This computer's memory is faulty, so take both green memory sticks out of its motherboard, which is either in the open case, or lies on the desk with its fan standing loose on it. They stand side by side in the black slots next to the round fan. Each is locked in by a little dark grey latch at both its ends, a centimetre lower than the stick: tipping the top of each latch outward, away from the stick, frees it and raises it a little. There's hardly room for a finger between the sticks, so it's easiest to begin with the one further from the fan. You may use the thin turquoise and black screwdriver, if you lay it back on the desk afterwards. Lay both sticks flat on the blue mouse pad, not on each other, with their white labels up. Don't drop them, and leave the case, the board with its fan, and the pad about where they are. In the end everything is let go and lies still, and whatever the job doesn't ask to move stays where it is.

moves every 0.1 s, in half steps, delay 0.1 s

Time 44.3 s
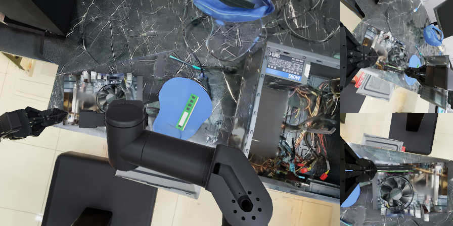C585 R483722256500600502502498600002e538616215 L433713259571566524529503404000e326672190

R502516484 L535522491495516507500
R502514484 L526516496497512505500
R500512484 L520516497496508503500
R502512484 L516514500
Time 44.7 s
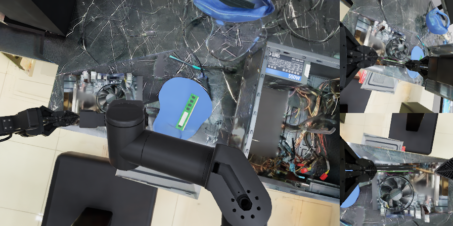C585 R483722256500600502502498600002e538616215 L440717257570570514519501402000e329673200

R502512486 L514514498
R502510488 L512512498500502502500
R501506492 L510510498
R499504494 L508506501
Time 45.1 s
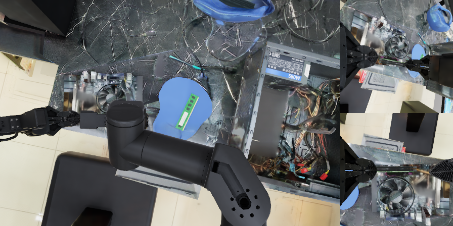C585 R483723255500600501502499600001e538617215 L442719256570570513517501401000e331674202

R499504494 L508508501
R499504496 L508508501498502500500
R499502496 L506508499
R499502496 L502504502
